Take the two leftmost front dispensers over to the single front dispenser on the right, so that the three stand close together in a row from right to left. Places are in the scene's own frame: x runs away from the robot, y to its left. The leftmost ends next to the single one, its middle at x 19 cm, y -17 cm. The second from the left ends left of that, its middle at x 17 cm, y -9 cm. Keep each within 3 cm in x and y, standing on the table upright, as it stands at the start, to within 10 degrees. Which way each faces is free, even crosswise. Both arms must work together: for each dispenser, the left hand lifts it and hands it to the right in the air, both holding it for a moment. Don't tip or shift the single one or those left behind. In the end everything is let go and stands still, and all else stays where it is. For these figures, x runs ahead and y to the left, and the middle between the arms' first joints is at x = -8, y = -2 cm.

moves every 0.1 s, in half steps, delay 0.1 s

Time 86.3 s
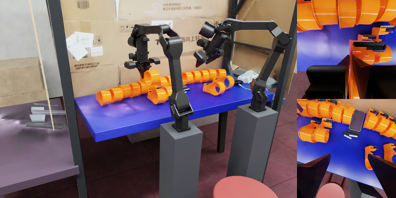C524 R570592569466585540575498566080 L494608562502600497586500551002

L590500562500490500498
L604500563500490500498
L614502559500490500498
L622502549500488500498
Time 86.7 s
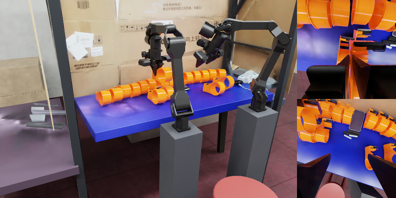C524 R570592569466585540575498566080 L512608574501600496582501557002

L624502540500488500498
L619502531500490500498
L608502522500490500498
L593502511500492500498
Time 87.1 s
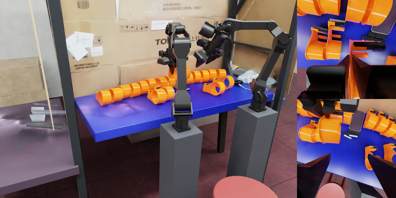C524 R570592569466585540575498566080 L539609582500600496578503563002

L569500505501494499498
L541500501
L515500502
hold
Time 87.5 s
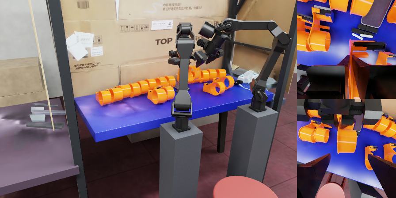C524 R570592569466585540575498566080 L548609583500600496576503565002

hold
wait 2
R494514505497500500500
R476542516496502504500
R466564525493502507500
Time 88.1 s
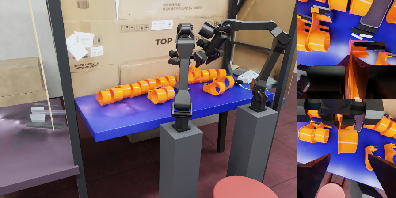C524 R569594570466585540575499566080 L548609583500600496576503565002

R472556522494502505500
R488526511
R499506501
hold
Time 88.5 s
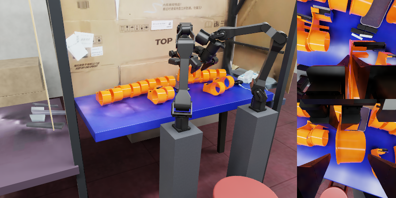C524 R565603573464586538576503565080 L548609583500600496576503565002

hold
hold
hold
R500500500500500500460
R500500500500500500460
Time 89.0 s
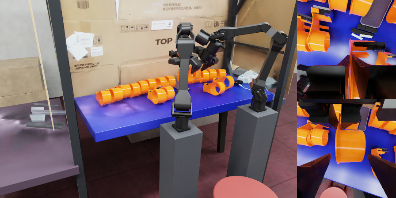C524 R565603573464586538576503565073 L548609583500600496576503565002

R500500500500500500466
R500500500500500500485
R500500500500500500486
R500500500500500500486
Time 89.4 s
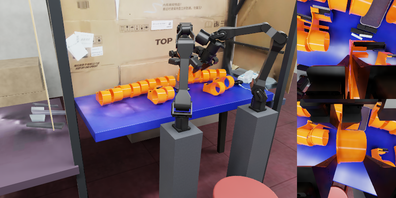C524 R565603573464586537576503565047 L548609583500600496576502565002

R500500500500500500486
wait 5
L500500500500498500540
L499498499499498501540
L500490500501500501540
L503480500506500500540
L496464501513500499537
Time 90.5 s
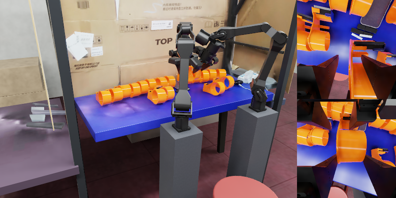C524 R565603573464586537576503565047 L548608583500600497575502566054

L491450502517500498526
L486448502520500498500
L482452500520500498500
L487476498510500499500
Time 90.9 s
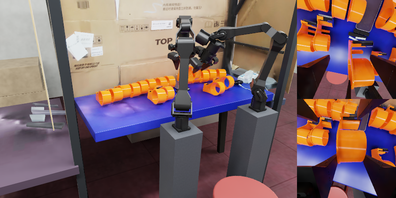C524 R565603573464586537576503565047 L546599583501600509575494566087

L496494498
hold
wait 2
R506506500
R523520498
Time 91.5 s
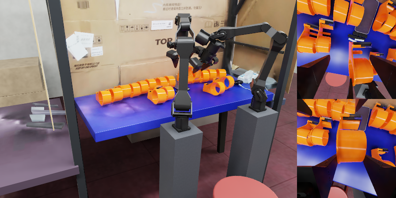C524 R565603573464586537576503565047 L545597583501599512575491565086

R544540495500502500490
R561558494499504501490
R570568491
R571574490499504501490
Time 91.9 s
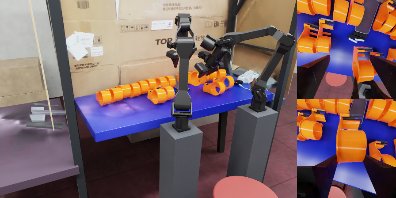C524 R576613572464585538577505563047 L545597583501599511575491565086

R564572488
R553562490500504500490
R534540493
R514516498
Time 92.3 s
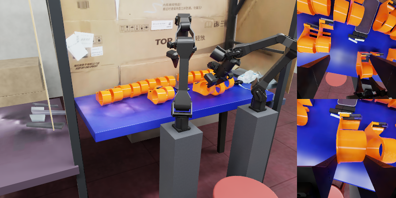C524 R587625569465586538578504562047 L545597583501599511575491565086

hold
hold
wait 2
R500504500
R500506500
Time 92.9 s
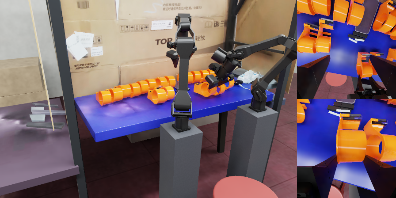C524 R588625569465585538579505562047 L545597583501599511575491565086

R503510500
R501508501
R501508501
R501506501
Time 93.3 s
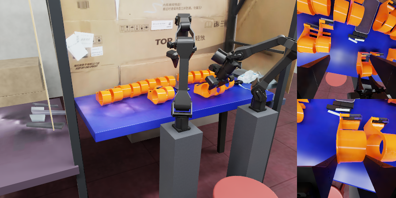C524 R588627570465585539579505561047 L545597583501599512575491565086

R501508499
R501510499
R500508500
R500508500
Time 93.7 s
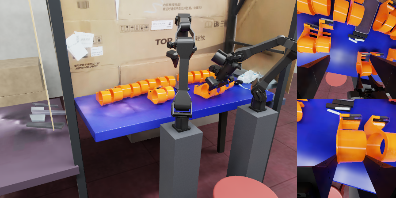C524 R588628570465585539579505562047 L545597583501599512575491565086

R500508500
R501508499
R501508501
R500500500
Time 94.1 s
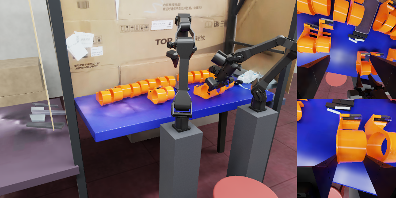C524 R587629570464585539579505562047 L545597583501599512575491565086

R500500500
hold
hold
R501500499500500500514
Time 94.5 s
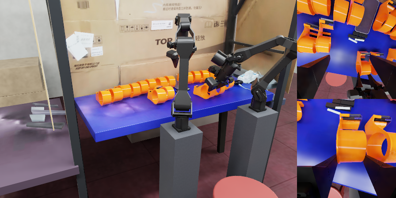C524 R587629570464585539579505562047 L545597583501599512575491565086

R501500499500500500513
R503496497500500500511
R503490497
R506470492
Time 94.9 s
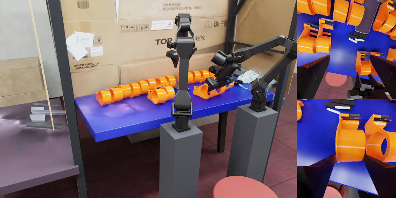C524 R588629570465585539579505562059 L545597583501599512575491565086

R511456488
R514440485500494500500
R514432485500488500500
R508426491501478501500
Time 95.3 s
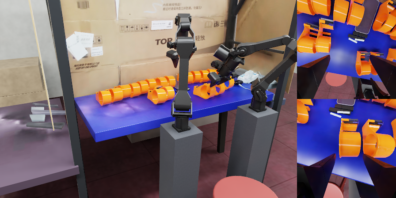C524 R590617567463585537576505564059 L545597583501599512575491565086

R503430495501472501500
R500458497500482500500
R500484497500494500500
hold
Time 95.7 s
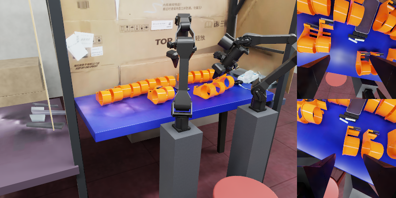C524 R591608566458585532568505574059 L545597583501599512575491565086

hold
hold
hold
hold
